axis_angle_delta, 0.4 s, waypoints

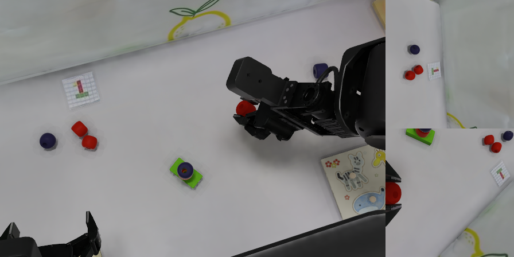R 338 -117 113, 32 37 -87, 79 -62 3, 28. L 250 230 174, 79 -11 -60, -14 -99 0, 107. Camera 179 27 928, 18 -5 -98, -28 -96 0

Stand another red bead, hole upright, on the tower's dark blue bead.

right position: -4.4 6.9 -0.3; rotation: 0.74 -0.61 -0.29 26.8; gripper: 0.0
